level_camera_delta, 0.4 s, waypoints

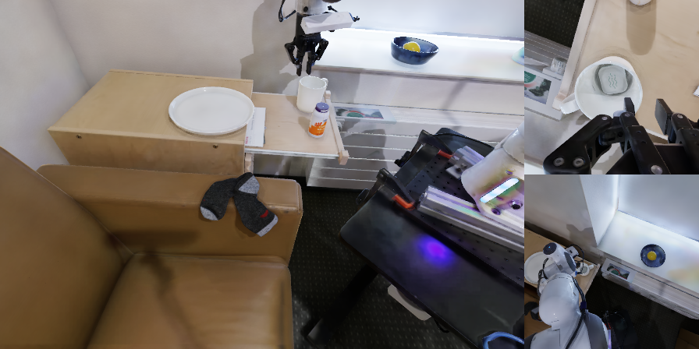R 154 351 806, 6 100 1, -95 7 -30, 30. Camera 417, 4 72 69, 100 -5 0

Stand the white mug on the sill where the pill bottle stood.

R499560500501500501499
